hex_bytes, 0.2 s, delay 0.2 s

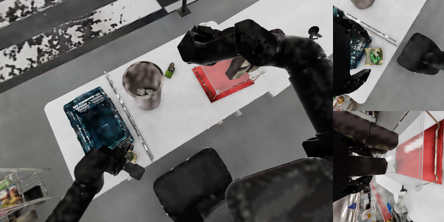R 294 710 568, 76 54 36, -44 2 90, 65. L -203 880 34, 0 100 1, -48 1 -88, 96. Camera 956, 0 95 30, 100 0 0

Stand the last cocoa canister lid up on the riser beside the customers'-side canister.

83F7F78418008008007C77F6801836800800800000
